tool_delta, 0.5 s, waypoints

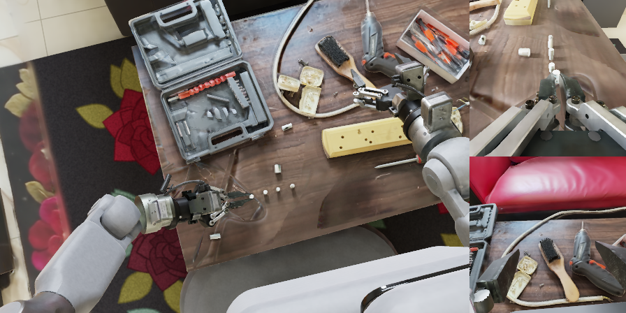R 268 1079 334, -28 59 76, 94 0 35, 88. L 33 1246 91, 88 43 19, 20 2 -98, 8. Camera 1274, 0 99 14, 100 0 0

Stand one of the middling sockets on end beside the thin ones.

L485501505501502497492
